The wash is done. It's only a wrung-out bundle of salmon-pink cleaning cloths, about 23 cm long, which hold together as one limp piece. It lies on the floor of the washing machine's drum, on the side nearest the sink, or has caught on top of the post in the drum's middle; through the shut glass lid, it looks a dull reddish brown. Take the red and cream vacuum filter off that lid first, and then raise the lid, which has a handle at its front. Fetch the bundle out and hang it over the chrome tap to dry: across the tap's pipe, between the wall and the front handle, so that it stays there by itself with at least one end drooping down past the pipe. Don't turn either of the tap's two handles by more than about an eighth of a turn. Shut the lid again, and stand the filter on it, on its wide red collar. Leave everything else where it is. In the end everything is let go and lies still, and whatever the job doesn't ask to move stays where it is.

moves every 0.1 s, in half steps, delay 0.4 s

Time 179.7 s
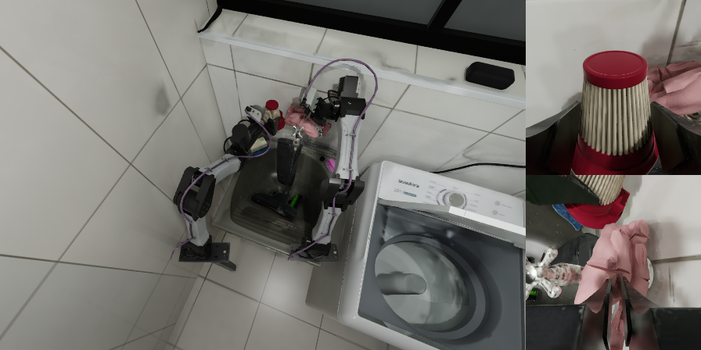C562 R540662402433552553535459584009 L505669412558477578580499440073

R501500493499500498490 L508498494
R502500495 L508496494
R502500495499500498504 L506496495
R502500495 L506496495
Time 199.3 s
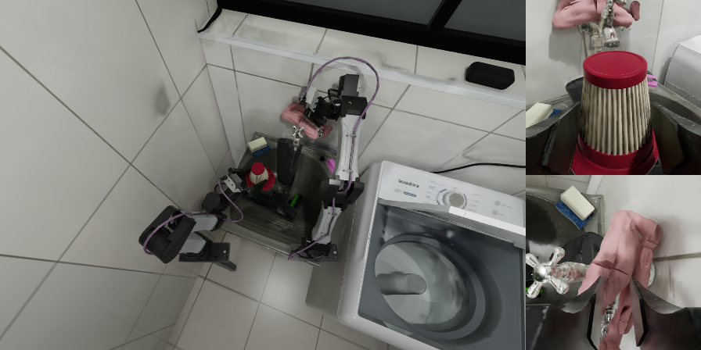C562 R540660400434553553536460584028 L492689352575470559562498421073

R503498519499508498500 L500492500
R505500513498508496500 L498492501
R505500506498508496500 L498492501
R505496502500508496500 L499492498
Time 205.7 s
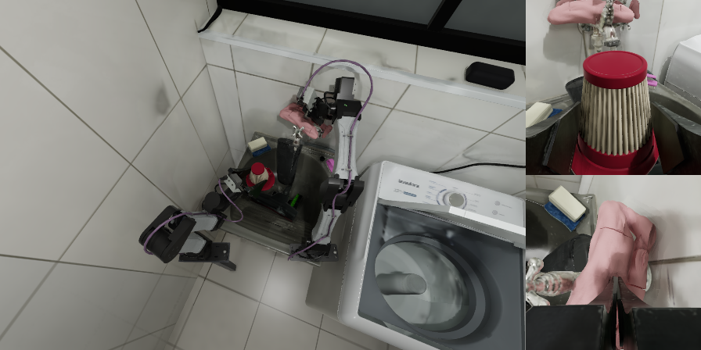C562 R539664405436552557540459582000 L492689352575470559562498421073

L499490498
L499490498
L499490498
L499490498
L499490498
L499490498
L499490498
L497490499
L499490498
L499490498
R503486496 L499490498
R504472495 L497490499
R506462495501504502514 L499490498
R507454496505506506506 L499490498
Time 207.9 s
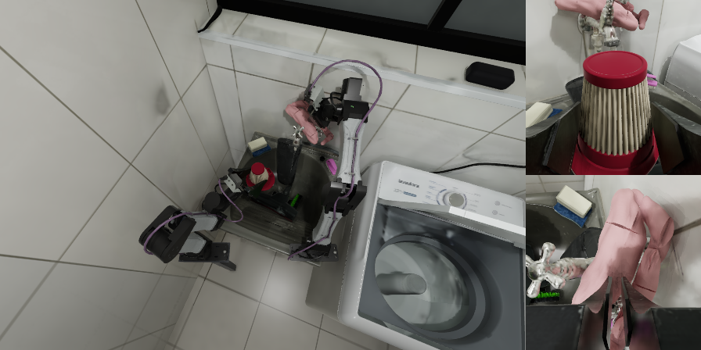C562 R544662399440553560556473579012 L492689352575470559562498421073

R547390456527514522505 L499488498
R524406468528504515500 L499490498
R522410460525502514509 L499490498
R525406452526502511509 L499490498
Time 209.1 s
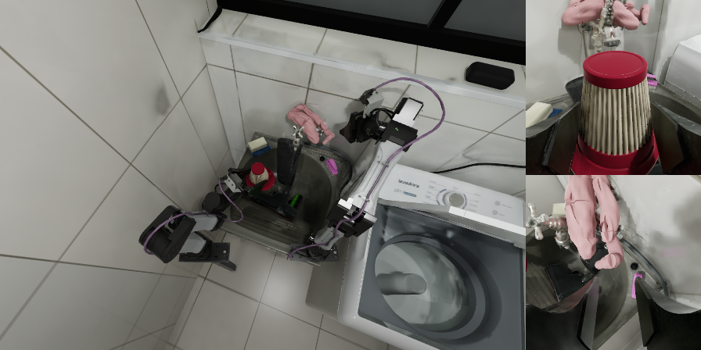C562 R575653377460546579590504543040 L492689352575470559562498421073

R604422492528542450500 L499490498
R607416490527542448500 L499490498
R610412487527544448500 L499490498
R582414494529532456500 L499490498
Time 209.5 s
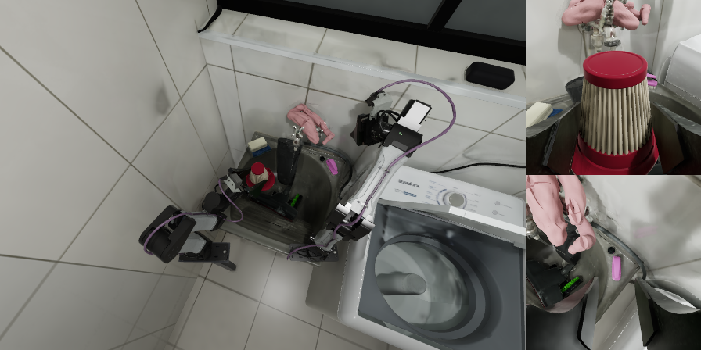C562 R586653373481553583596492527040 L492689352575470559562498421073

R580406490530530453500 L499490498
R584400484530532453500 L499490498
R573402490530526458500 L499490498
R577398483528530454500 L499490498
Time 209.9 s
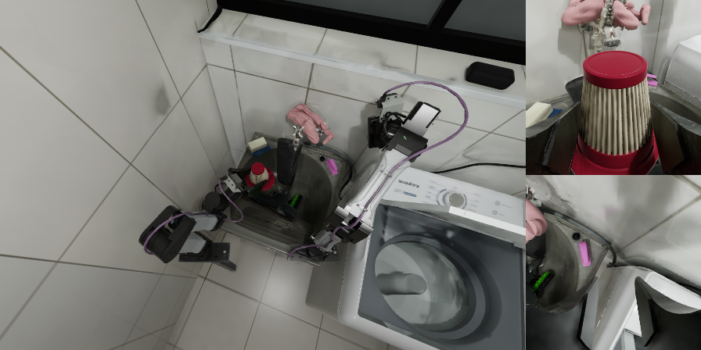C562 R600652368506558582597478508040 L492689352575470559562498421073

R581392479529532451500 L499490498
R571392484530526453500 L497490499
R575384475529530451500 L497490499
R578380469528532450500 L499490498
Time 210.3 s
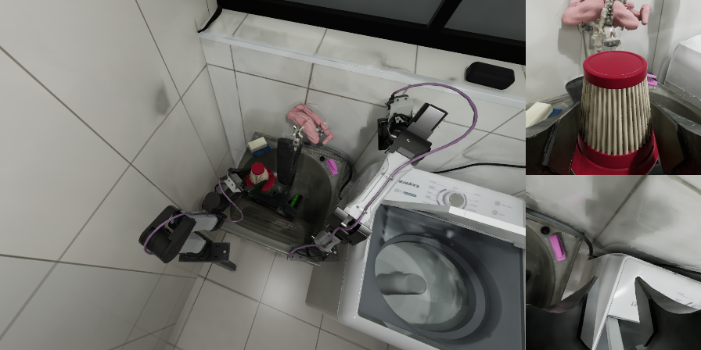C562 R609651363524558578594468495040 L492689352575470559562498421073

R570382474527526452500 L501490497
R572374465527530448500 L499490498
R574366460526532446500 L499490498
R560368472527524448500 L499490498
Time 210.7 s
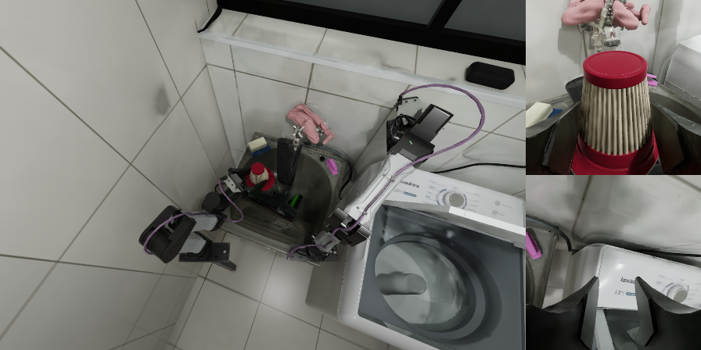C562 R618649358540557572590459483040 L492689352575470559562498421073

R548368480529516451500 L499490498
R550364475528520450505 L497490499
R561358457526528446500 L499490498
R554362466527524448500 L499490498
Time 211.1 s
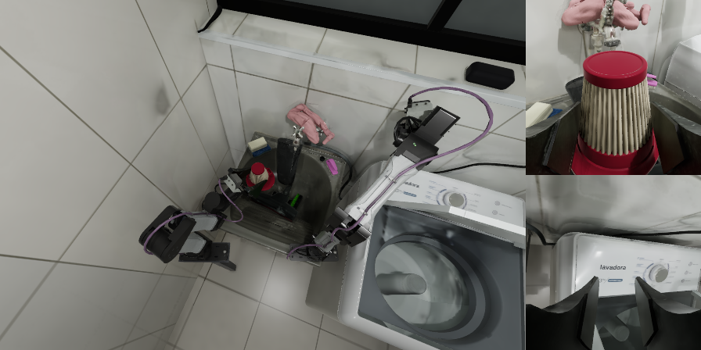C562 R626648351555556562582451472040 L492689352575470559562498421073

R545370477527518452500 L499490498
R545368470526520451500 L497490499
R556360451525528447500 L499490498
R550366461524524450500 L499490498
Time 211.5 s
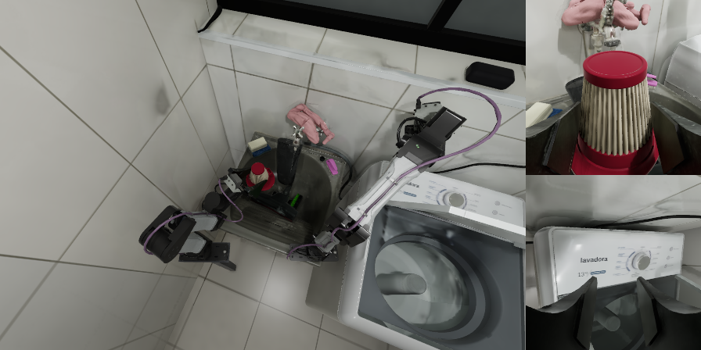C562 R632644345566553554575444464044 L492689352575470559562498421073

R539370471525518452500 L499490498
R541370466522522451500 L499490498
R550368448521530449500 L499490498
R550368448521528449500 L499490498
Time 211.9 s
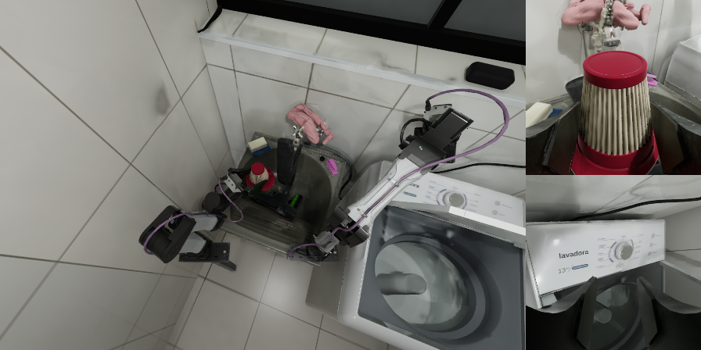C562 R637641338575549544566438457044 L492689352575470559562498421073

R550368443518532448500 L499490498
R549368437516534447500 L499490498
R544374446516530452500 L500490500
R544376437515534450500 L500492500
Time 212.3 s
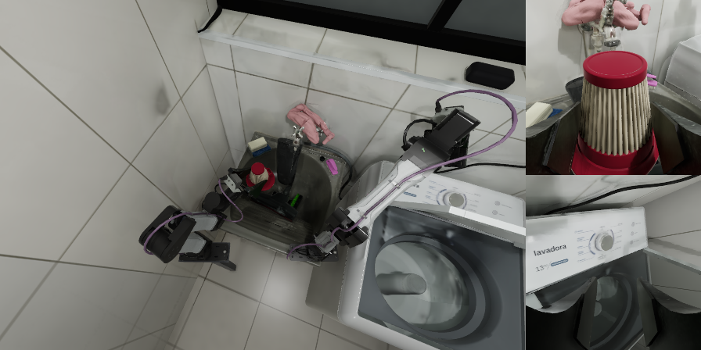C562 R641636331583544534556432452044 L492689352575470559562498421073

R542376432513536451500 L500492500
R535384442512532453500 L500492500
R533380434512534453500 L500492500
R530380426509538453500 L500492500
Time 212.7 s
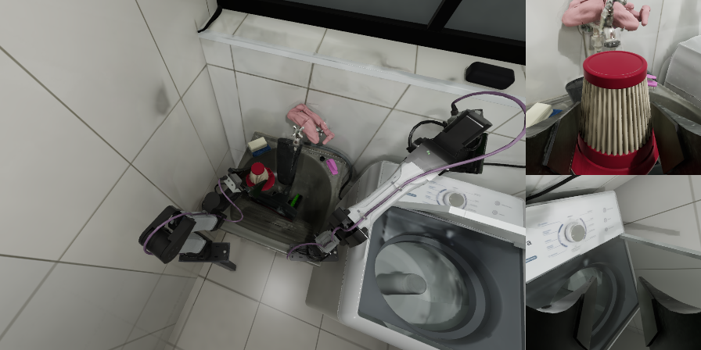C562 R645631321591538519542426447044 L492689352575470559562498421073

R525388434510532454500 L500492500
R520388429509536455500 L500492500
R517388424508538453500 L500492500
R516392434509532455500 L500492500
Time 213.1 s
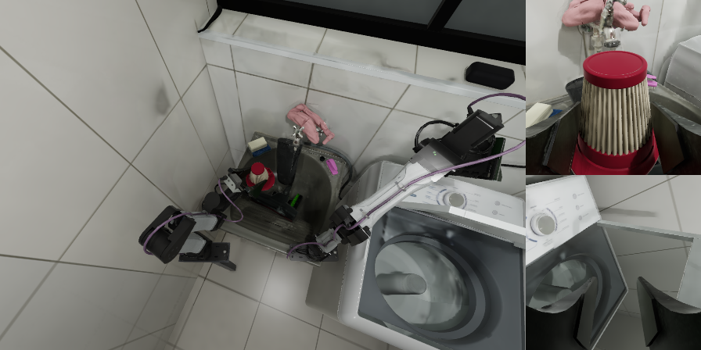C562 R649626312595532502528421445044 L492689352575470559562498421073

R511400434508532458500 L500492500
R508400440508530458500 L500492500
R507400443508528458500 L500492500
R505408448509524460500 L500492500
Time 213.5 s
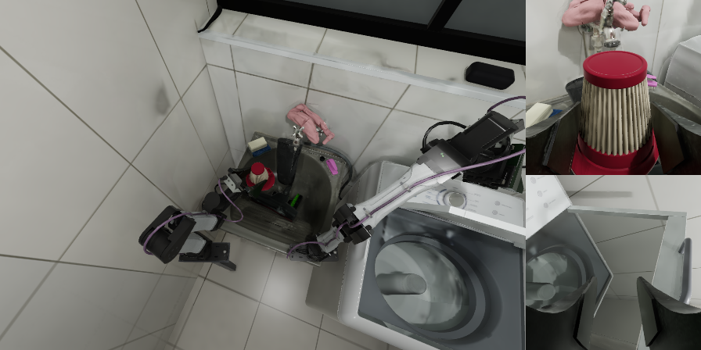C562 R652621301595526484513417446044 L492689352575470559562498421073

R502412456510520461500 L500492500
R502414463510518461500 L500492500
R501416470510516463500 L500492500
R500420473510514463500 L500492500
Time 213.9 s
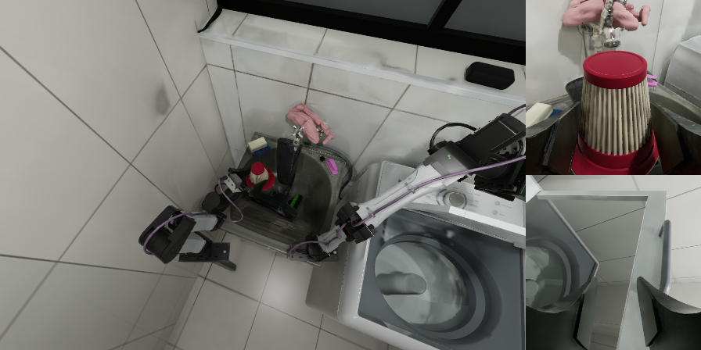C562 R653617292593521469503414449044 L492689352575470559562498421073

R499424471510512466500 L500492500
R498430470510512466500 L500492500
R499430471510512466500 L500492500
R499432480510508466500 L499492498
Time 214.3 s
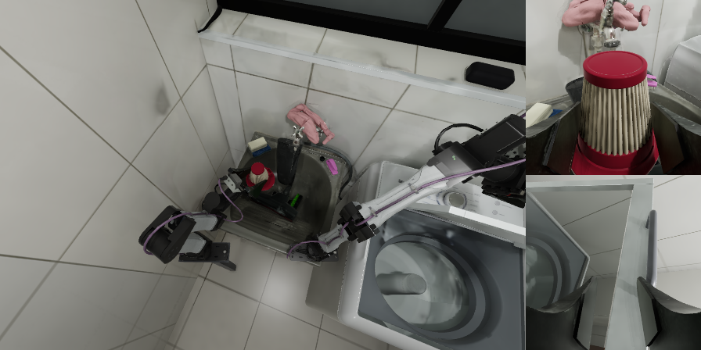C562 R653615288591518461496413451044 L492689352575470559562498421073

R501432488510506468500 L499492498
R500432487510504468500 L500492500
R500432487511504465500 L500492500
R495432487511504465500 L500492500
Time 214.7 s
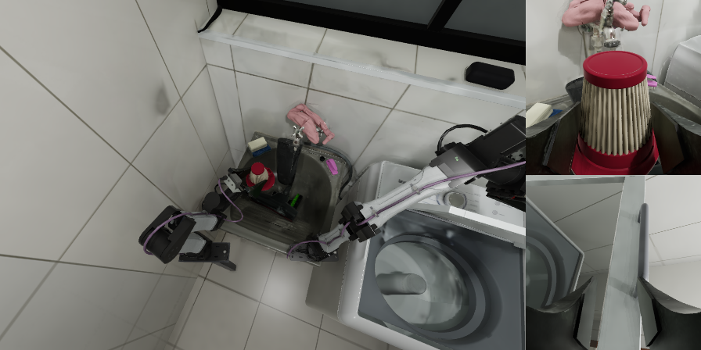C562 R653614285589516457493412453044 L492689352575470559562498421073

R495432487511504465500 L499492498
R494436488512504467500 L499494498
R494440488511504470500 L499494498
R492450493511502474500 L499494498
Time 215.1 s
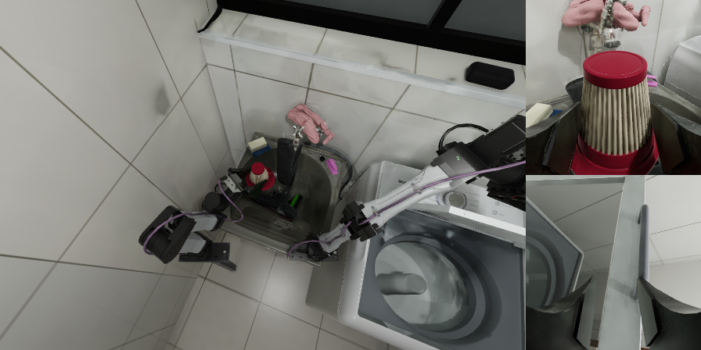C562 R653614285589516457493412453044 L492689352575470559562498421073

R495458498510500479500 L499494498
R499470507509496482500 L499492498
R505480509507496487500 L499492498
R505488509505496493500 L497492499
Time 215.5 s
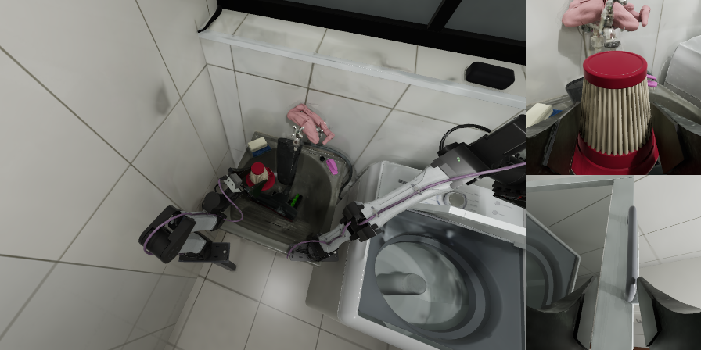C562 R653610283588511454487413453044 L492689352575470559562498421073

R507498510 L497492499
R507502510 L499492498
R509506509 L501492497
R511512508 L499492498
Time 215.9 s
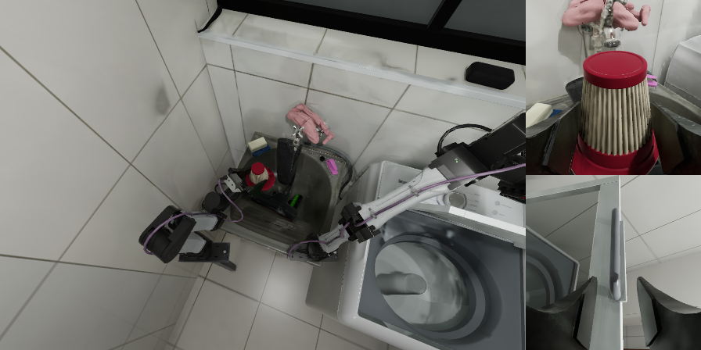C562 R652605282589505454479416450044 L492689352575470559562498421073

R513516507 L497492499
R511514508 L497492499
R511514508 L499492498
R507512505 L499492498
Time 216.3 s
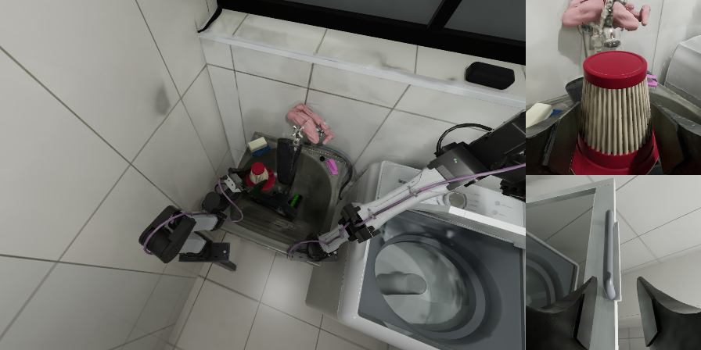C562 R651603282589504454477417449044 L492689352575470559562498421073

R501508502 L499492498
R498504501 L499492498
L499492498
L499492498
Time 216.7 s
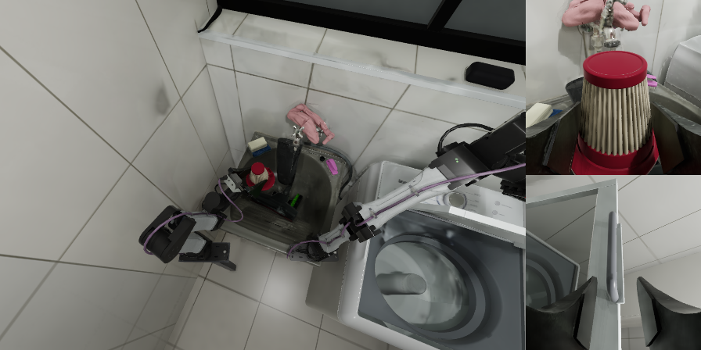C562 R652604282589505454478417449044 L492689352575470559562498421073

L499492498
L499492498
L499492498
R506506486500502500500 L499492498
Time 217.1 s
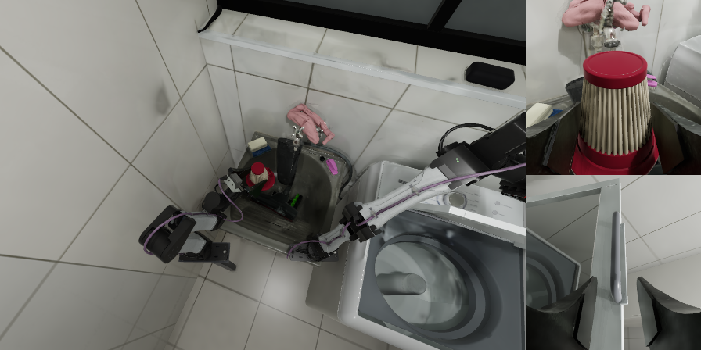C562 R653605283589506455479416449044 L492689352575470559562498421073

R514512470501504502500 L499492498
R519518463502506504494 L499492498
R518514460503506501494 L499492498
R520516469503506501500 L499492498
R519518479 L499492498
R518514482 L499492498
R519514484501502502500 L499492498
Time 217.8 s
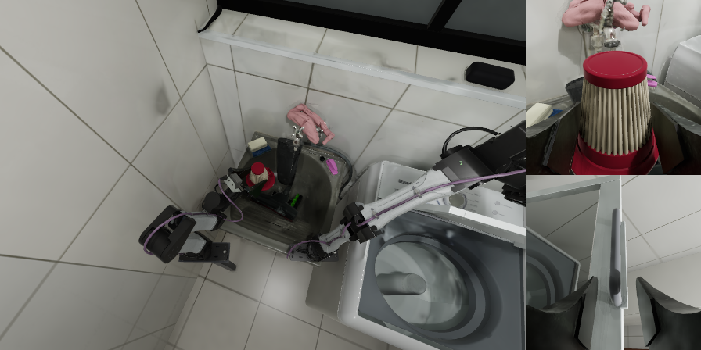C562 R654607279588507453480416449041 L492689352575470559562498421073

R515504481 L499492498
R515502481503504496500 L499492498
R515504481 L499492498
R516504487 L499492498
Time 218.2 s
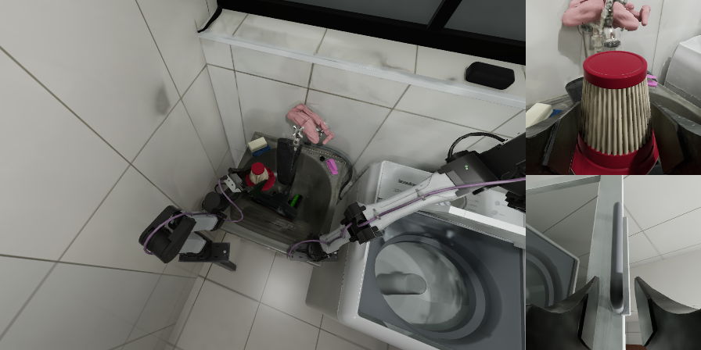C562 R656610276587510452481416449039 L492689352575470559562498421073

R514504493 L497492499
R513504495502502499461 L497492499
R513504495502502499461 L499492498
R513502495501502497481 L501492497
